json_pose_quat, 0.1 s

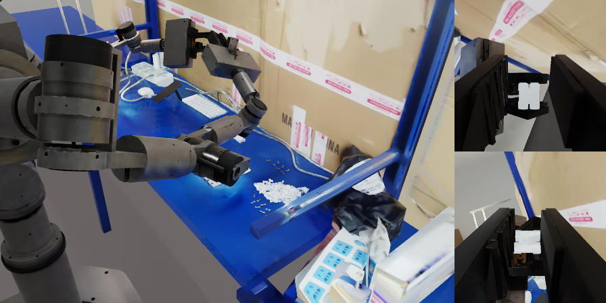R 563 106 289, 23 93 30, 93 -11 -35, 19. L 572 140 269, 45 -87 21, 37 40 84, 29. Camera -76 -838 647, 49 68 -55, 81 -58 0
{"right": {"position": [0.563, 0.106, 0.289], "rotation": [0.608, -0.527, -0.272, -0.528], "gripper": 0.019}, "left": {"position": [0.572, 0.140, 0.269], "rotation": [0.778, 0.549, 0.304, -0.024], "gripper": 0.029}}

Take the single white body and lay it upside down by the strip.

{"right": {"position": [0.556, 0.107, 0.274], "rotation": [0.584, -0.539, -0.311, -0.521], "gripper": 0.014}, "left": {"position": [0.573, 0.164, 0.265], "rotation": [0.785, 0.551, 0.282, 0.015], "gripper": 0.030}}
